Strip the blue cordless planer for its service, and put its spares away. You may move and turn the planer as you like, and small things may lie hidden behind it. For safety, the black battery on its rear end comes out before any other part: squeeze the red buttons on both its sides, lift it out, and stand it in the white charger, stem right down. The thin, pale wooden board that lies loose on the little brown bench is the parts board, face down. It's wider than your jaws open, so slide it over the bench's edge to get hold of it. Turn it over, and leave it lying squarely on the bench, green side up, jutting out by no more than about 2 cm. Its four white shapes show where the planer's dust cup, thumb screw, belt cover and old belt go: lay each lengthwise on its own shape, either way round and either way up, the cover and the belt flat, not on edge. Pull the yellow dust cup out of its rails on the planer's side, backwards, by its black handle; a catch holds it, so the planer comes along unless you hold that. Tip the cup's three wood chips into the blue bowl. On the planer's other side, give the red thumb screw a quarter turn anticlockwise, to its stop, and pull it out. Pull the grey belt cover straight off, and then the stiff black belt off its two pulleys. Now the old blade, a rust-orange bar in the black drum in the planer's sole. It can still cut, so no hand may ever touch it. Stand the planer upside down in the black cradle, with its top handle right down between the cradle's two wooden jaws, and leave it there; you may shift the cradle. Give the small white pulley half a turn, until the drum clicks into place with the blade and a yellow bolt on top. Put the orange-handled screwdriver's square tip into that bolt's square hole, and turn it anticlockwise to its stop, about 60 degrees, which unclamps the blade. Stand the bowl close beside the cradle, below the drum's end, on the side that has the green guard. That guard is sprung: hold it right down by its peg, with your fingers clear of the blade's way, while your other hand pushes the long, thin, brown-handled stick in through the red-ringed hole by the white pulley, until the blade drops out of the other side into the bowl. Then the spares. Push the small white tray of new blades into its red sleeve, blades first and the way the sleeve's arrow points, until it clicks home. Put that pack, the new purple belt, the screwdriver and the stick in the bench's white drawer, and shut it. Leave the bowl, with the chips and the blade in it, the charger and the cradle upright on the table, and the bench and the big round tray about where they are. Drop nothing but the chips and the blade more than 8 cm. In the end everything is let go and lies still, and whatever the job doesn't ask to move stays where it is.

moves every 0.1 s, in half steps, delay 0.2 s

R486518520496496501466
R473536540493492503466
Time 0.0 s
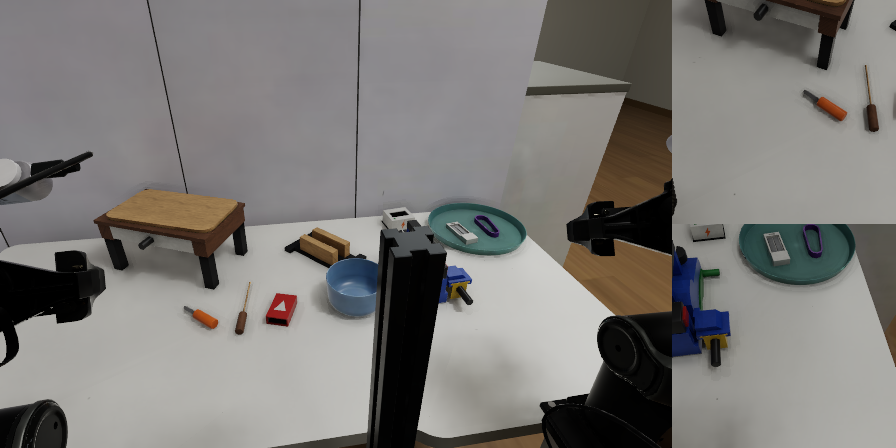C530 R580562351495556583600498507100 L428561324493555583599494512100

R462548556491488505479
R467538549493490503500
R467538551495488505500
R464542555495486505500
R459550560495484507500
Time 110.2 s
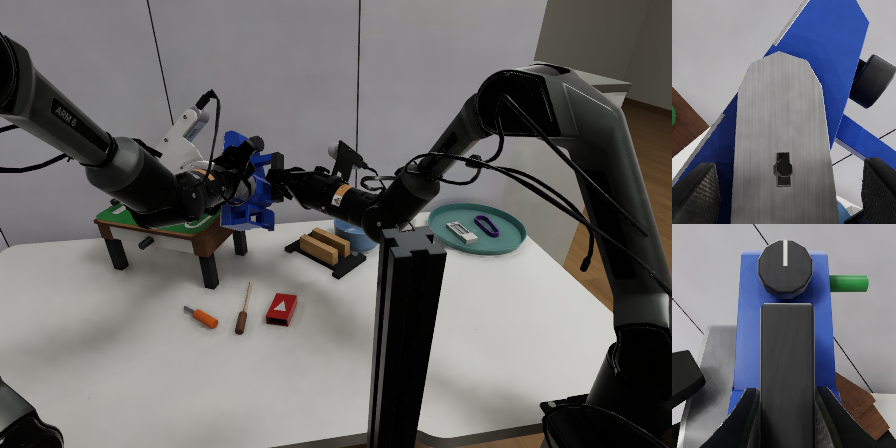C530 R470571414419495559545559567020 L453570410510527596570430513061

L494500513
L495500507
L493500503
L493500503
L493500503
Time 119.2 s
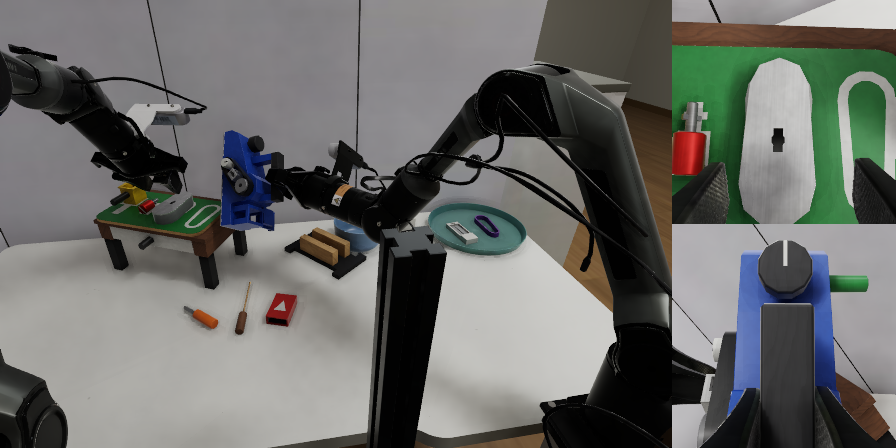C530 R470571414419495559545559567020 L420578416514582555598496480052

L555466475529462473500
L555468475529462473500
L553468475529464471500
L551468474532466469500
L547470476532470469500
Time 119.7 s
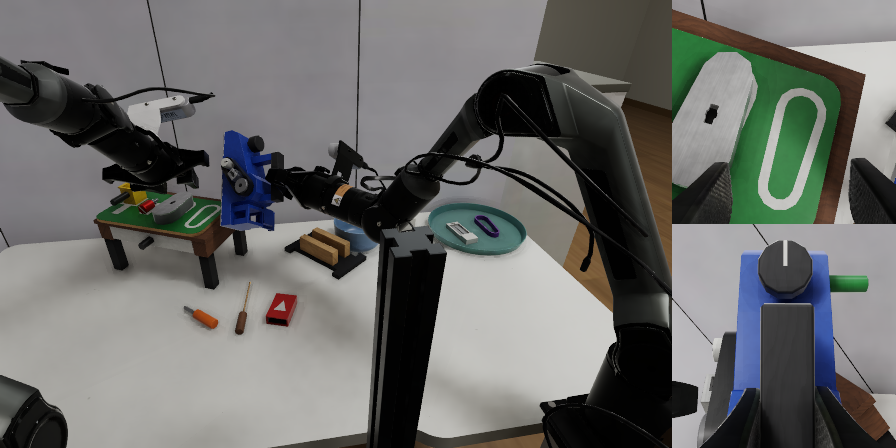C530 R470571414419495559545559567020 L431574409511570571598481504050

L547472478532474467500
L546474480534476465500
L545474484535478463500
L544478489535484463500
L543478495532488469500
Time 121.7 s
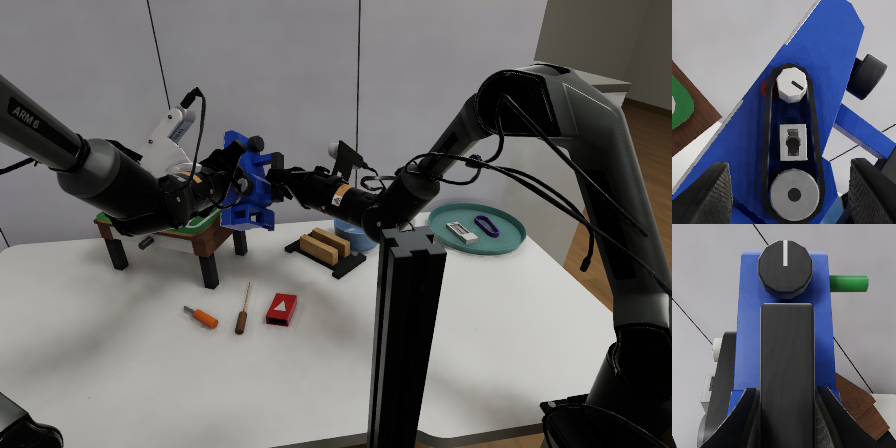C530 R470571414419495559545559567020 L451568403509527596569429513050

hold
hold
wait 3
L501504516
L503508531
L503506539
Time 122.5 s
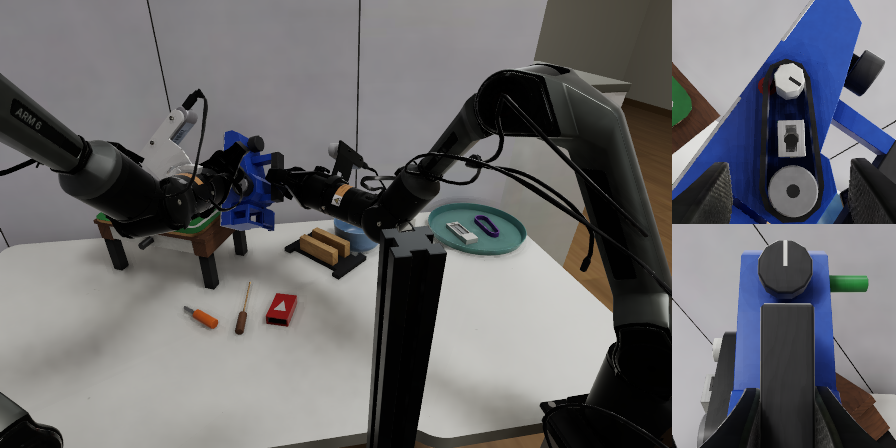C530 R470571414419495559545559567020 L452568403510527596569429513050

L500496533
L495494528
L496494526
L496496526
L496494526502498500500
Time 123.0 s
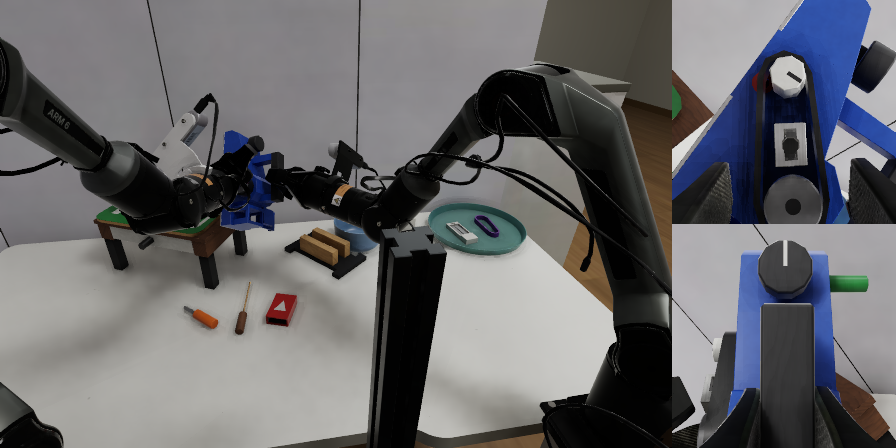C530 R470571414419495559545559567020 L454571408511528595570430513050

L494494525
L494494525
L494496523
L493496515
L494496511
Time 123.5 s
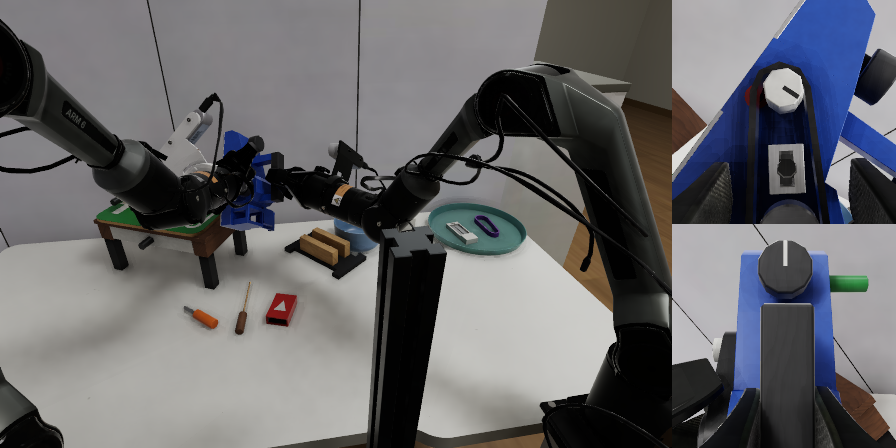C530 R470571414419495559545559567020 L454571412511527596570430512050

L493496507
L493494507
L493494505
L493494505
L495496505
L495498503
hold
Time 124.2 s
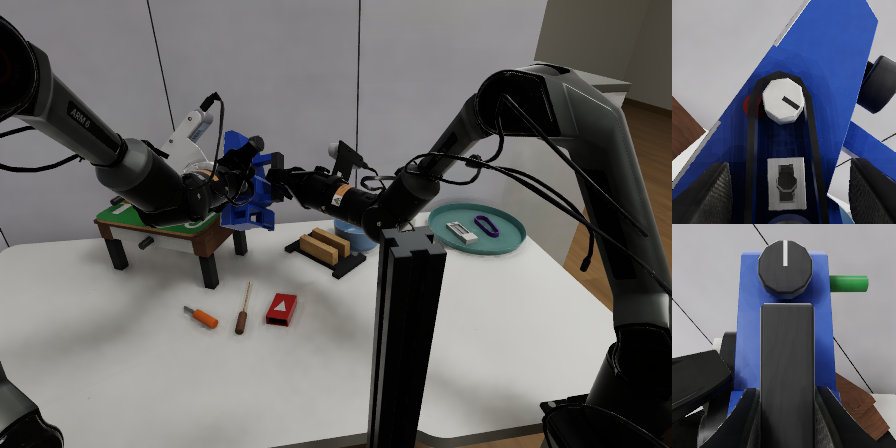C530 R470571414419495559545559567020 L454571413510527596570430512050

hold
hold
hold
L500498500500500500460
L500498500500500500460
L500498500500500500464
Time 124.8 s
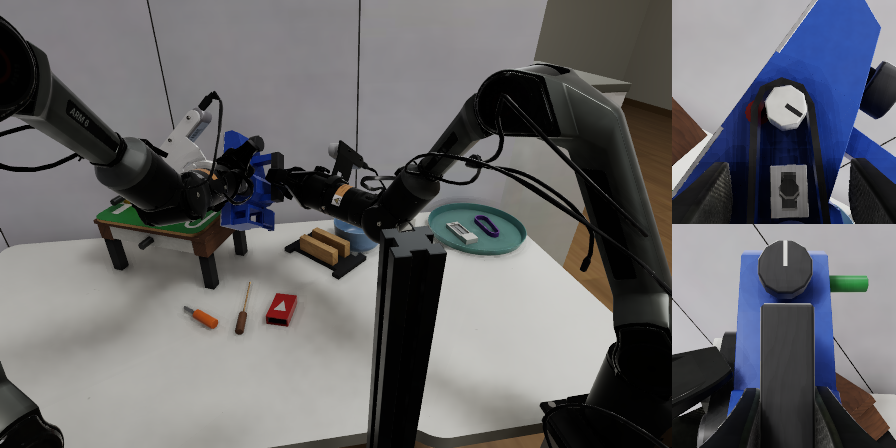C530 R470571414419495559545559567020 L453571413510527596570430513043

L500498500500500500469
L500498500500500500469
L500498500500500500469
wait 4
L494490489
L485482479
L481476470
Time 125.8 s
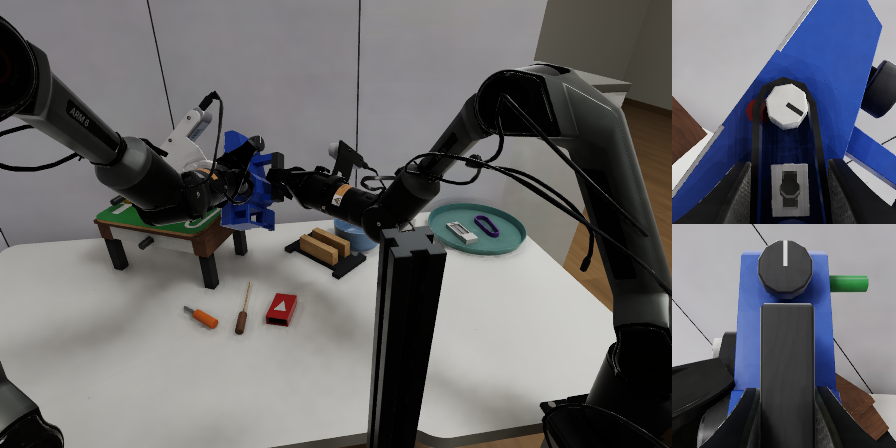C530 R470571414419495559545559567020 L453571413510528596570430513031

L479474468
L486482477
L492494486
L497504491
L499506494
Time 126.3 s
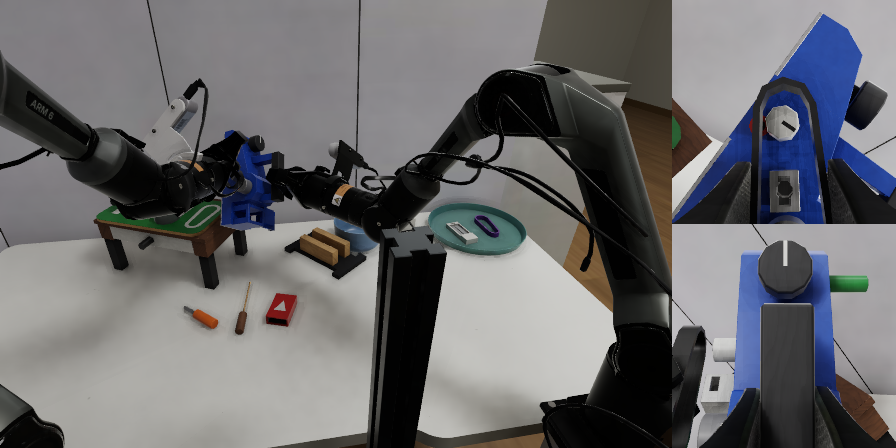C530 R470571414419495559545559567020 L450566409510527596570429512031

L499504496
hold
hold
hold
L486506498491504515490
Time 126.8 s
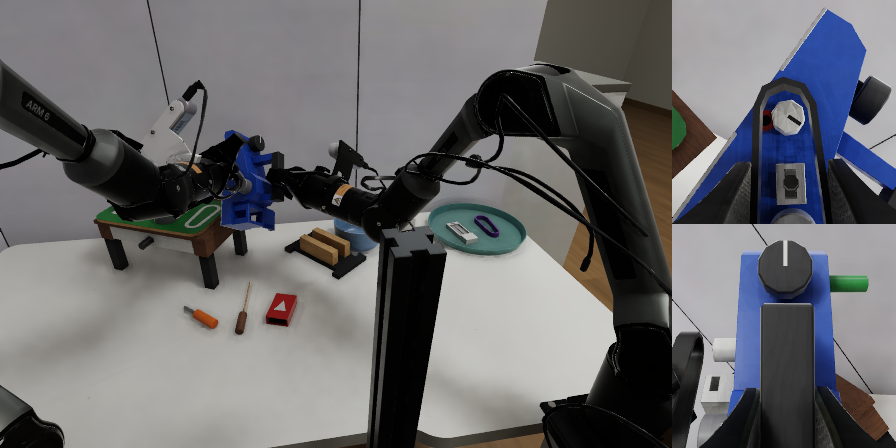C530 R470571414419495559545559567020 L450567409510528596570430513031

L473510493481506527490
L466516496475512538490
L465514500472514542490
L466516506473516540490
L470518511471518540490
L471520515471520538490
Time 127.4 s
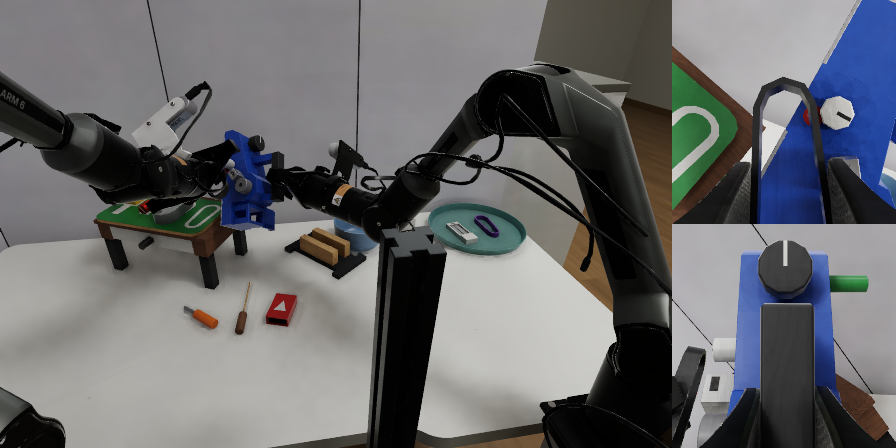C530 R470571414419495559545559567020 L444570407509543590583447517031

L473524518471524538490
L474534520470526535490
L476540522470530533490
L482542523472534534490
L485542526473536530490
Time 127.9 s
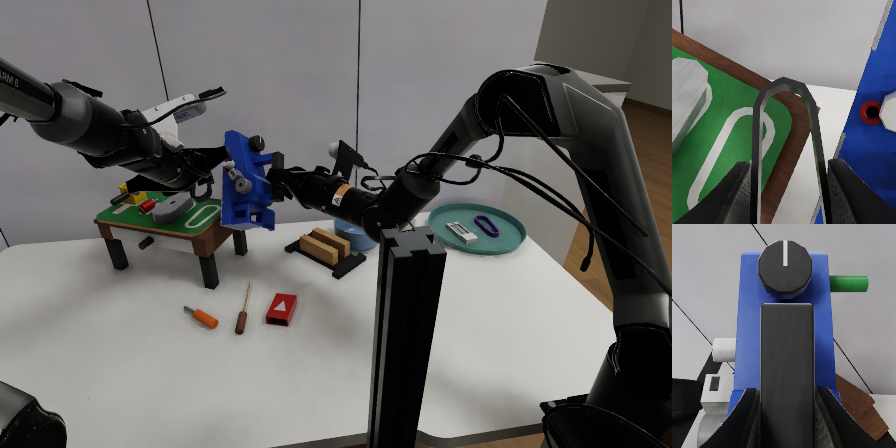C530 R470571414419495559545559567020 L438573410509561578595472511031

L491542527473536526490
L493542527474538524490
L496544526474540522490
L496546524476542522490
L497546518481532517490
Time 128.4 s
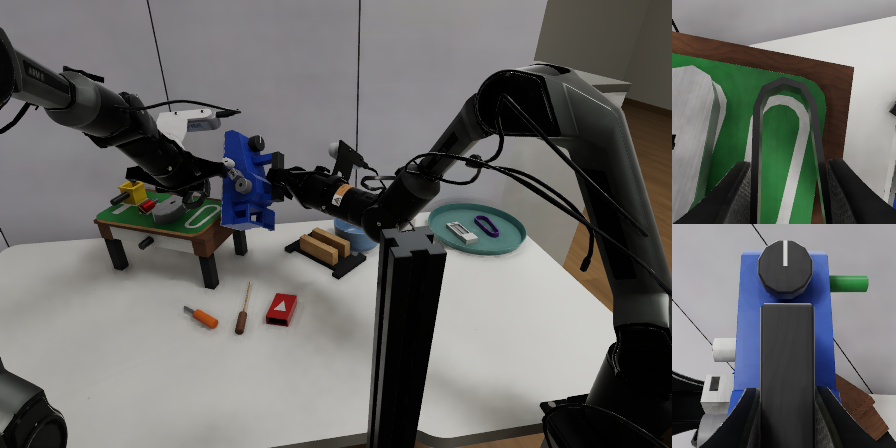C530 R470571414419495559545559567020 L435581416512577563599493489031

L500542510488520510490
L501538506493512505490
L501524506495506503490
L501520506
L503518507
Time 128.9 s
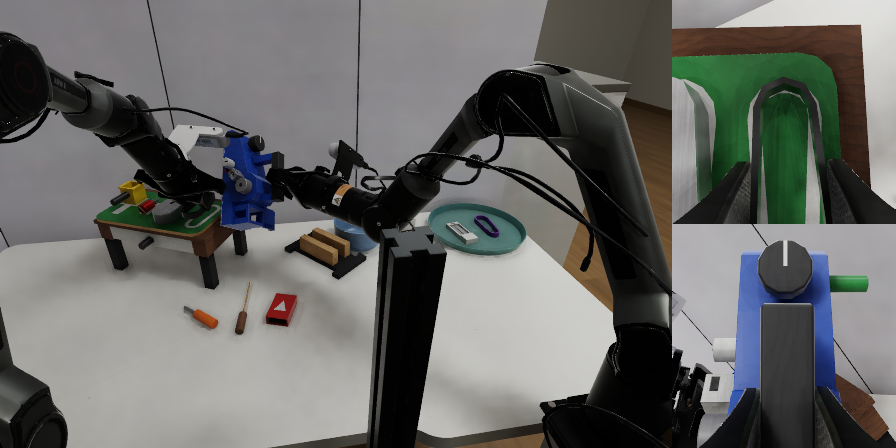C530 R470571414419495559545559567020 L434588418515584552596500472031

L503520507
L503524507
L503526505
L503524505
L504518503
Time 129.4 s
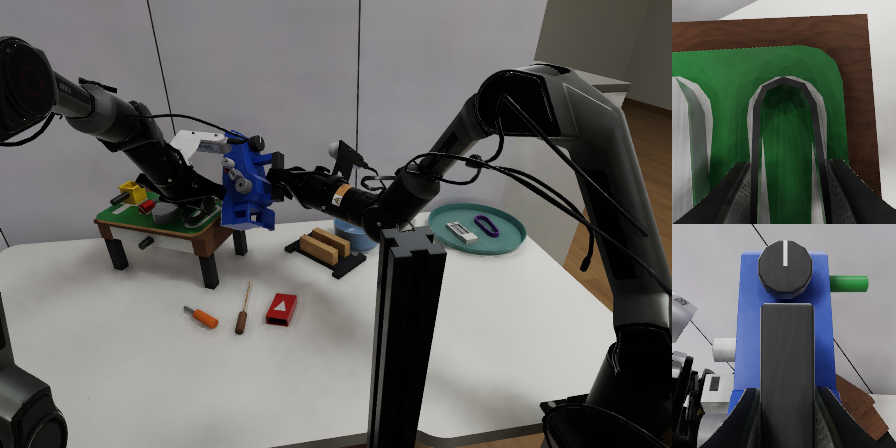C530 R470571414419495559545559567020 L434591418515584552596501471031

L503512505
L503508505
L504510503
L504508503
L504508503
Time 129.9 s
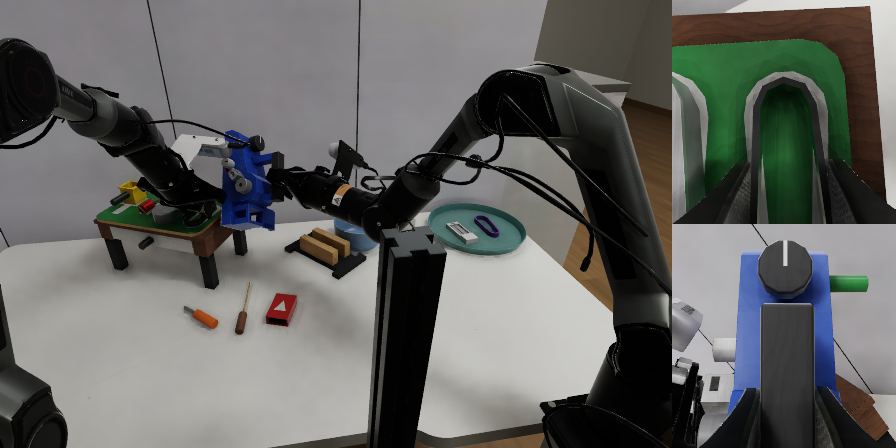C530 R470571414419495559545559567020 L434593418515584552596501471031

L502504502
hold
hold
hold
hold
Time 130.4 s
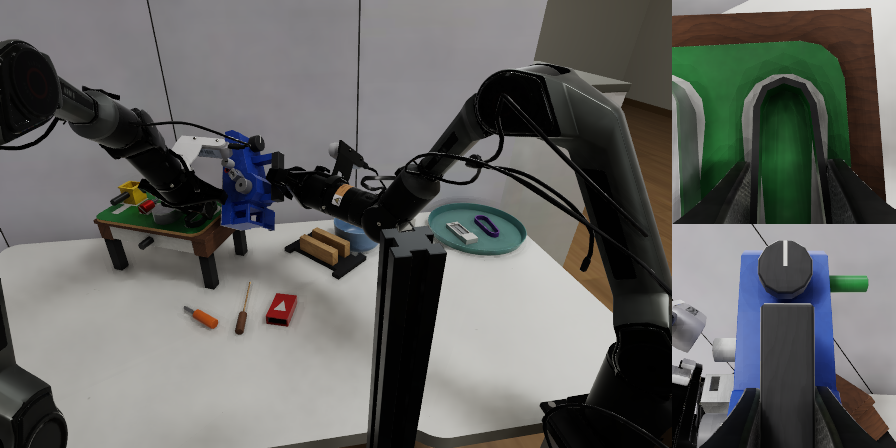C530 R470571414419495559545559567020 L434593418515584552596500472031

L500502500500500500515
L500502500500500500515
L500502500500500500513
hold
hold
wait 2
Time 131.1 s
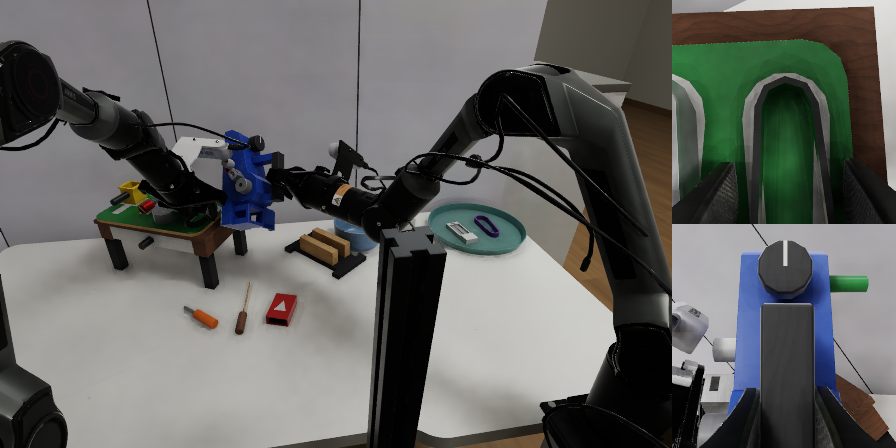C530 R470571414419495559545559567020 L434594419515584552596500472045

L498474489
L495448481
R513500494499504484490 L495428473
R524502488497508469490 L493416470
R536504482495508457490 L494438475503504505500
R536508478494508454490 L498460479507508509500
R535512472492504452490 L506488477513518520540
R532514469492502452490 L513508470518528527540
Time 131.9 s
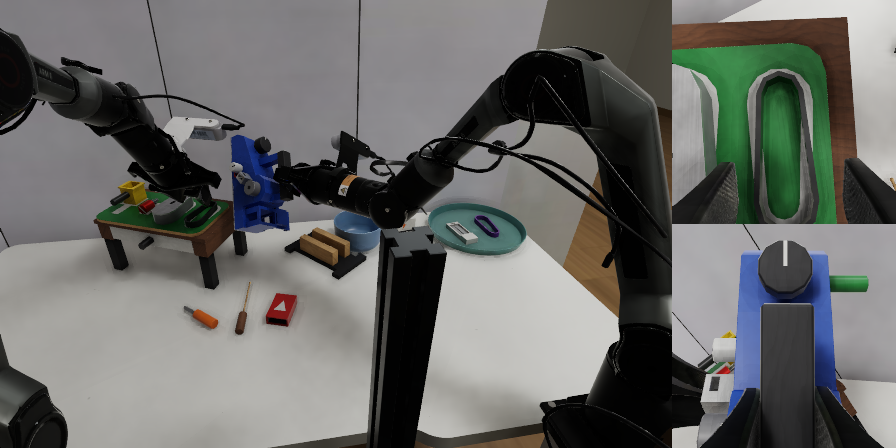C530 R474570413422508562556552565020 L434583414516584552596500471045

R534516467490500452490 L526514470525534533531
R534516467490498452490 L535512472528536535511
R536516468488494451490 L543510475531534534500
R536518466488490451490 L547508478533534532500
R538516468486484455490 L550506480533536532500
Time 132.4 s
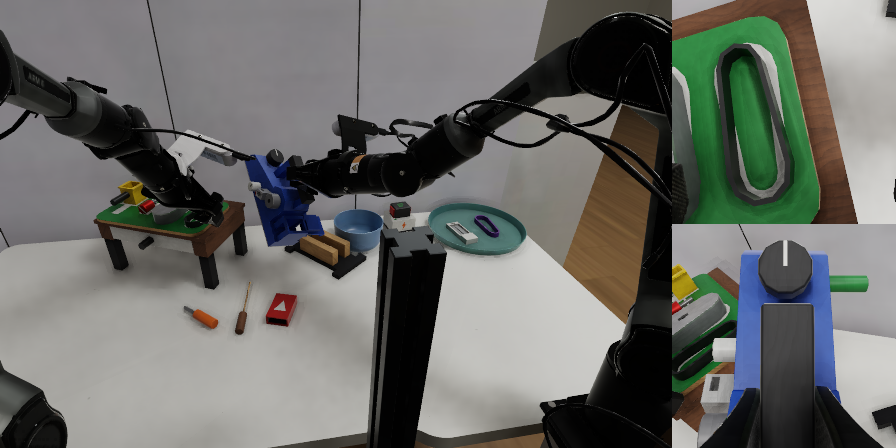C530 R482571408430535562571534562020 L437587407511580559587521455089

R540512468485480457490 L552502481533536530500
R542514479486482465490 L554498481533534530500
R535510484490478476490 L539490488525524521500
R538514480487472480490 L539488488525524521500
R541514475487464483490 L543488485527526521500
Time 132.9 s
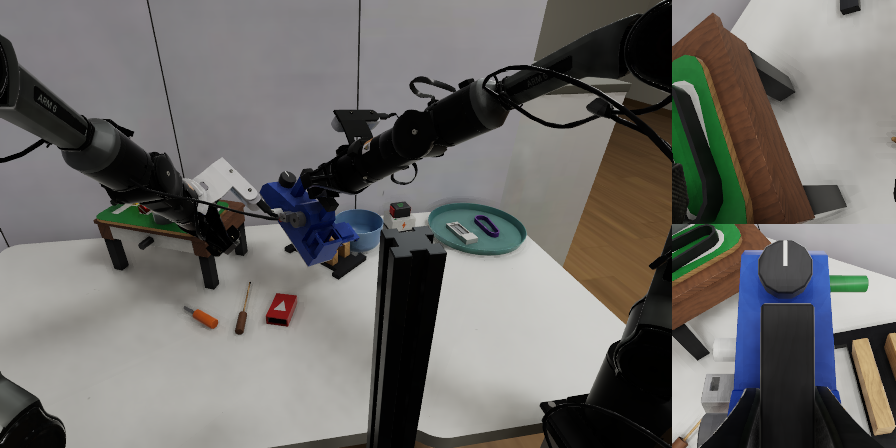C530 R490574402438560551572518567020 L447592402511570570567547443089

R548516470485456483490 L550488480530532526500
R551520466483452483490 L554488479532534526500
R551522462480450484490 L556484479534536528500
R552524458480448488490 L559482478534538528500
R552526456479448490490 L559484476534538528500
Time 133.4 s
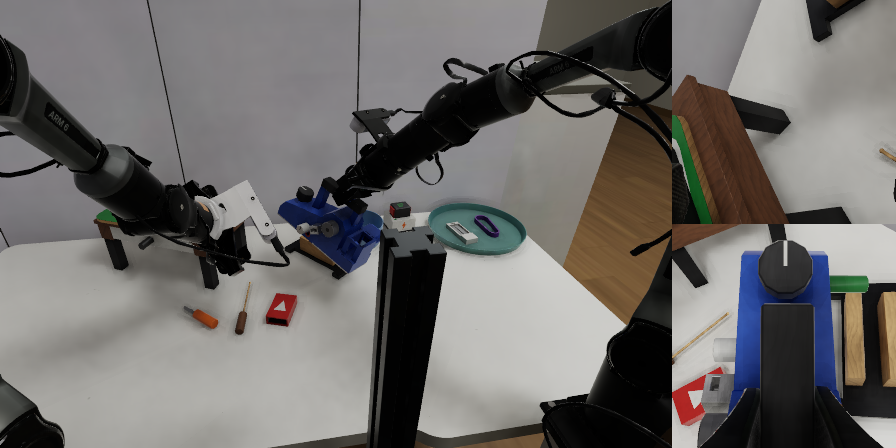C530 R501576401437570533558515580020 L455592398515560578547565441089

R553530454479446492490 L561486474532538528500
R553534452477446494490 L562488472532538528500
R534526455478460496490 L562492470530538527500
R513518460480474499490 L562492470530536527500
R498512463482486501490 L562492470530536527500
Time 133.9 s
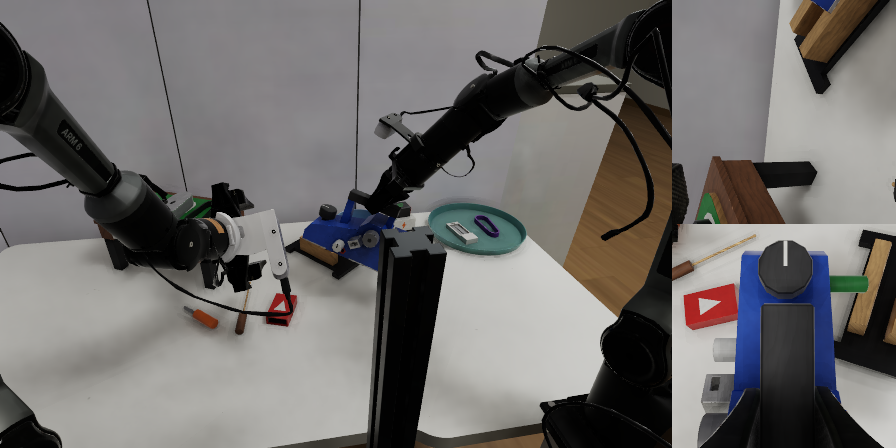C530 R513580399436576510534516593020 L465590393525547585519584449089

R492508464483488503490 L562492470532536528500
R492510466484490501490 L560494472530536526500
R492508466484490501490 L553494473526532523500
R493508468486492502490 L547494476521526518500
R496504477487494502490 L533496483514518511500
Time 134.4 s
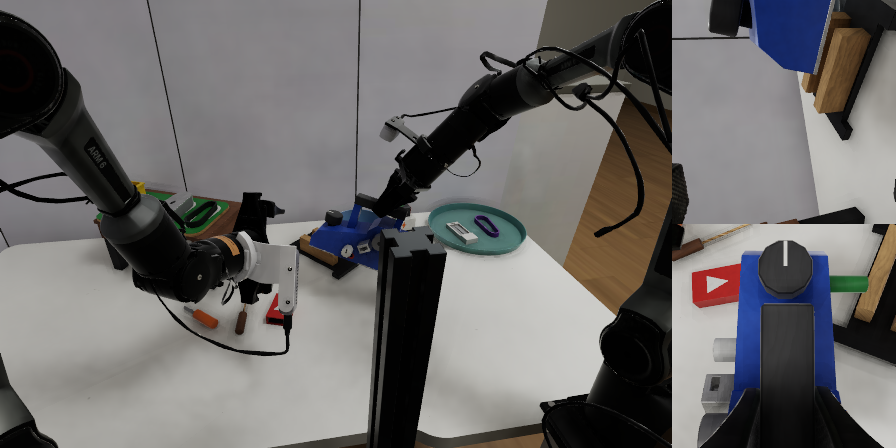C530 R515581397437577505529517594020 L476590388537536586491593465089

R496502485491498503490 L527496484511516508500
R497500491 L525498484509514508500
L527498482511516508500
L527500484511514508500
L527498484509514508500
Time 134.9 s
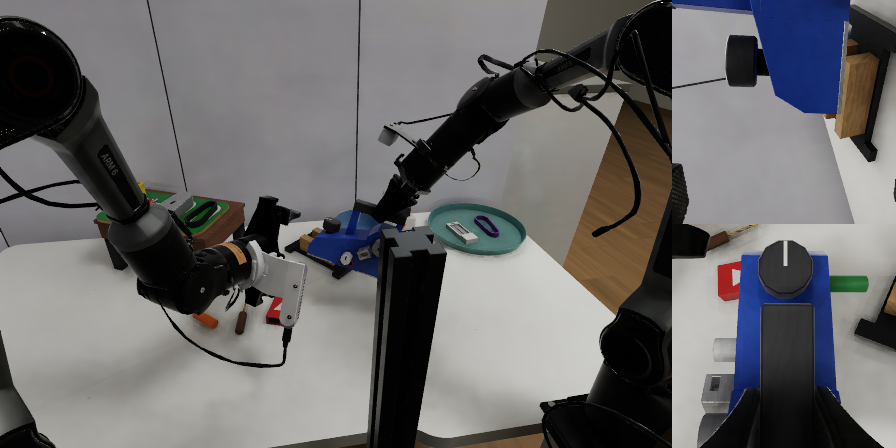C530 R514581394436577499526523594020 L481589385543531585480595475089

L527498484509514508500
L521498485507512505500
L516500489506510503500
L512500490502508500500
L512500492
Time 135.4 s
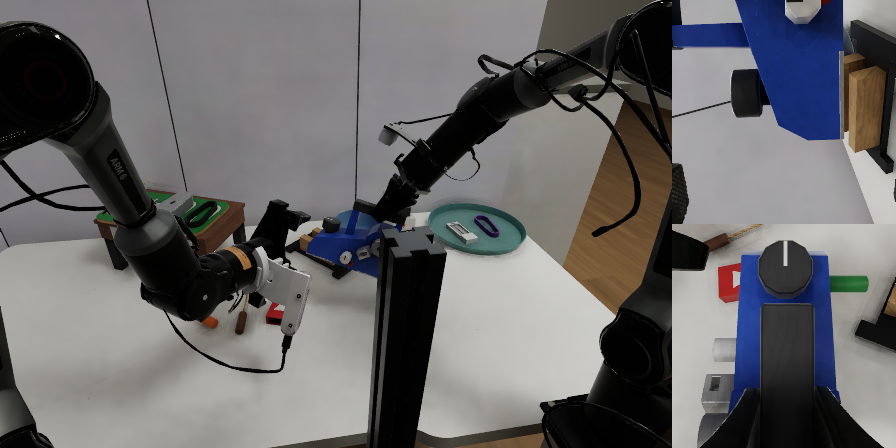C530 R514581394436576499526523594020 L484589384546529584474595482089

L509500493
L507500493
L505500495
L505500497
L502500498
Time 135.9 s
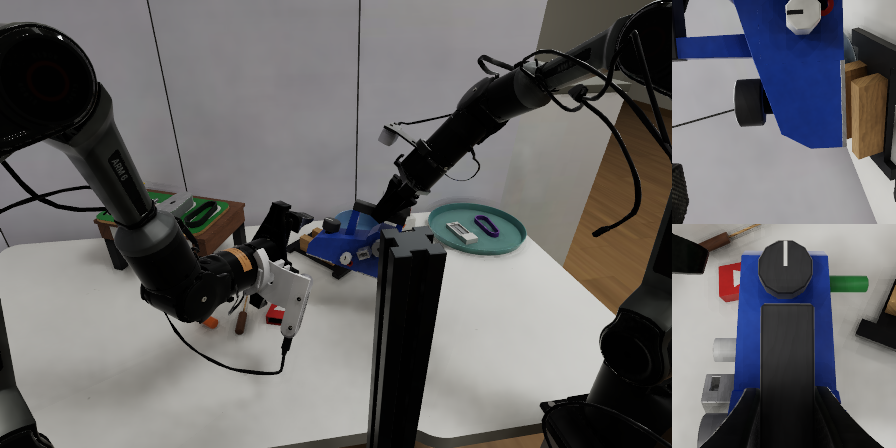C530 R514582394436576499526523594020 L485589383549528583473595484089

L502498498
hold
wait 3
L518508523
L533516542
L532514540500498498500
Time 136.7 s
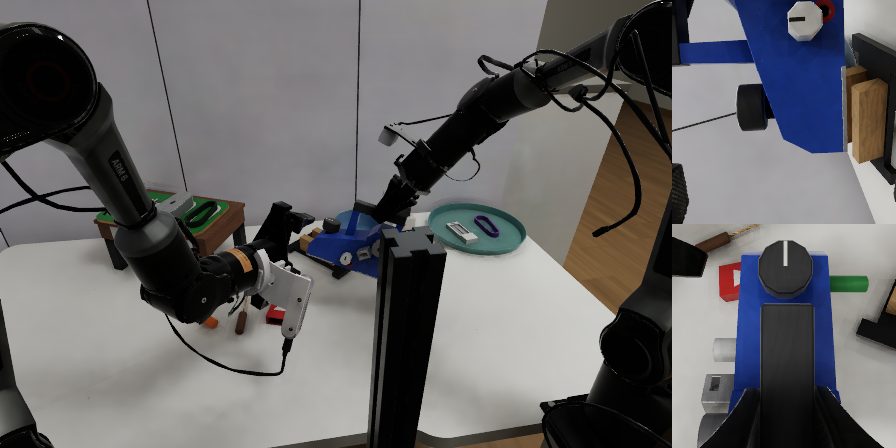C530 R514582394436576499526523594020 L486589383550528582473595484089

L529512542
L525514541
L523512541
L517510531
L514508527
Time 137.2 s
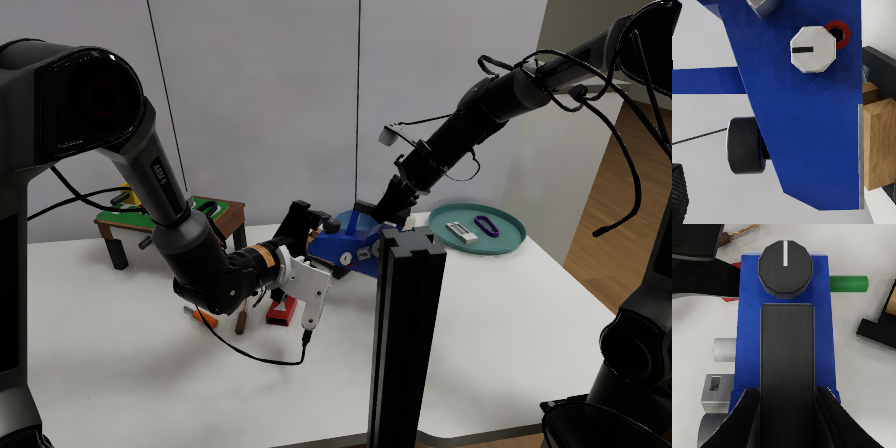C530 R514582394436576499526523594020 L492592390550527582474595484089

L512508524
L510506524
L508506522
L508506522
L508506522
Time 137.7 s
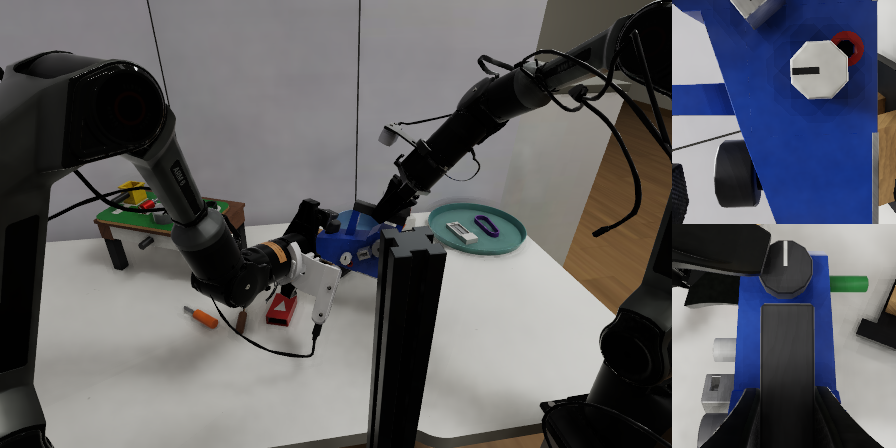C530 R514582394436576499526523594020 L495594394550527582474595484089

L506506521
L503504517
L502502513
L498500510
L498500510
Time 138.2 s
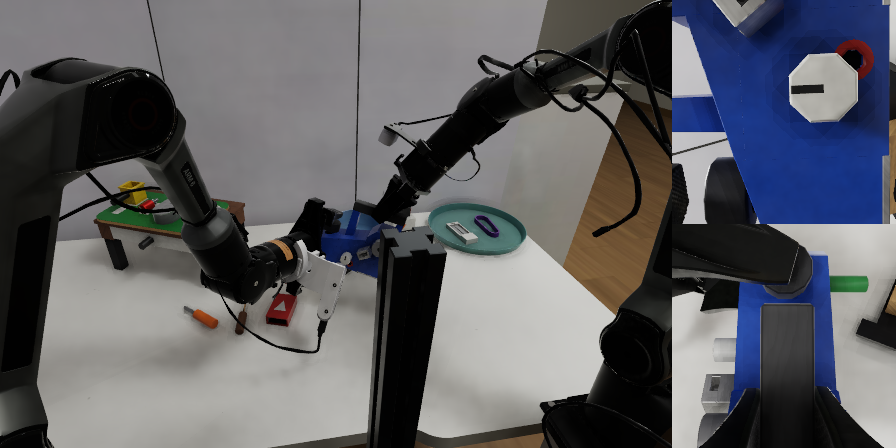C530 R514582394436576499526523594020 L497595397550528582474595484089

L499500508
L499500508
L497500508
L497502506
L497500504
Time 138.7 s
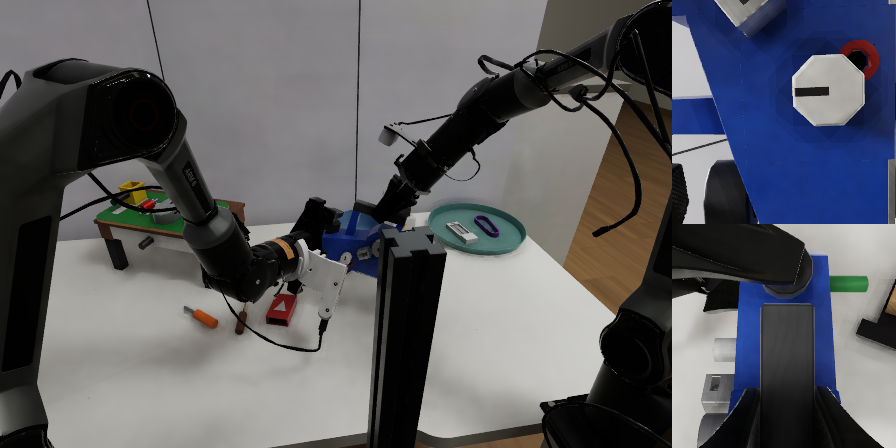C530 R514581394436576499526523594020 L497595397550528582474595483089

hold
hold
hold
L500498500500500498460
L500500500500500498460
L500500500500502498460
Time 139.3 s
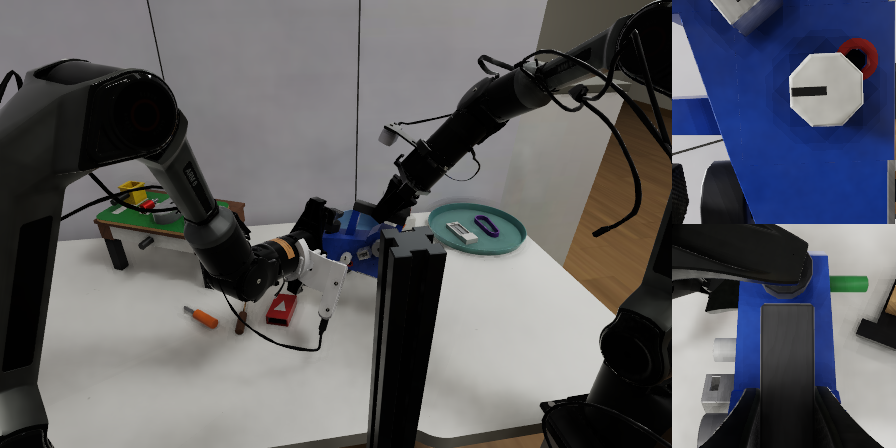C530 R514581394436576499526523594020 L497595398549528582474595483089

L500500500500500498460
L500500500500500498460
L498500500500500498460
hold
hold
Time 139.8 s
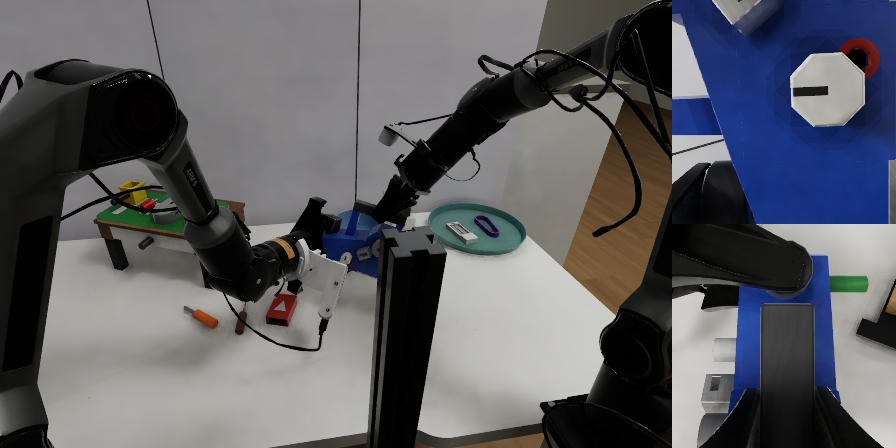C530 R514582394436577499526523594020 L497595398550528582474595483064

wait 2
R498500500500498500523
R498500500500498500523
R500500500500498500518
R504510499 L505478505505500497490
R504514499 L511464508509500493490
R504514499 L511466508509500493490
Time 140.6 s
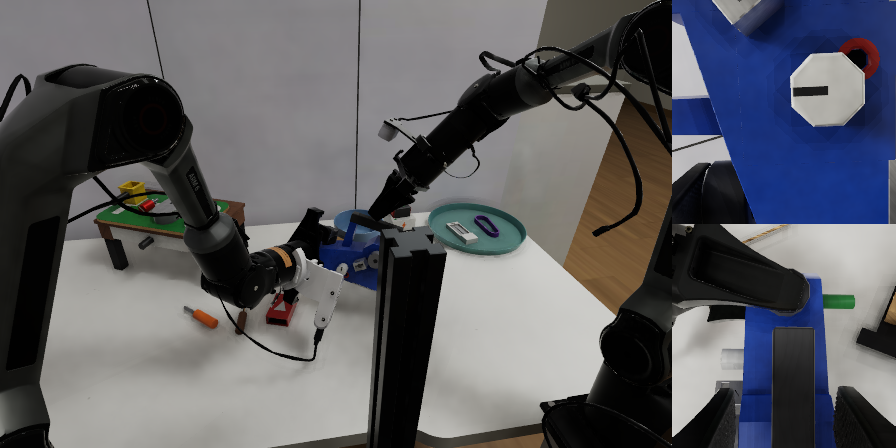C530 R513580394434575499526523594041 L495600396548533581472594479064

R504512499 L509468508509500495490
R504512499 L505474507507500495490
R502510498 L503484505
R520484499 L502494502
R540458501
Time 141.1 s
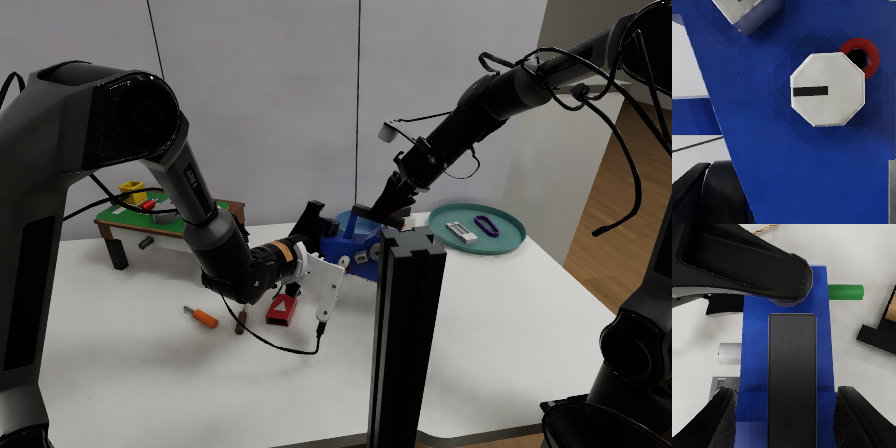C530 R514580394435576499526523594041 L496597397549530582473595482064

R538456501
R532452505502504502500
R525456508501506506500
R524466537501512518500
R524476563501518531500
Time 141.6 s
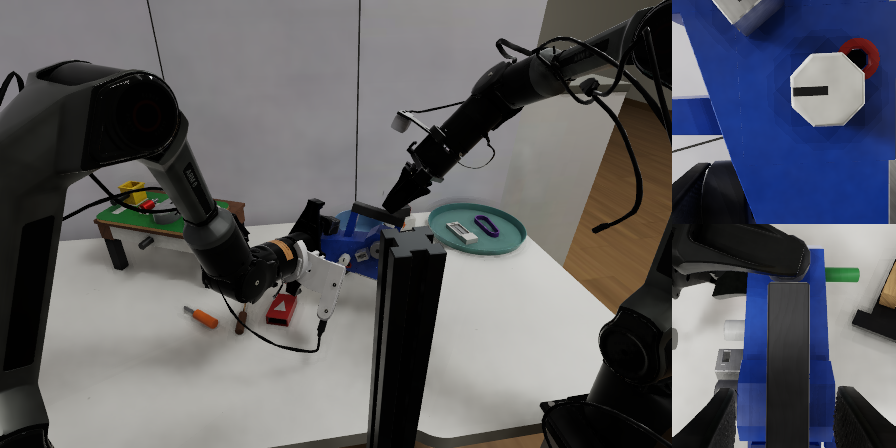C530 R519576394436576498525524594041 L496596398549528582474595483064

R516502574501522539500
R512528573501522541500
R505534556500518533500
R505552541501518527500
R505564531503518527500
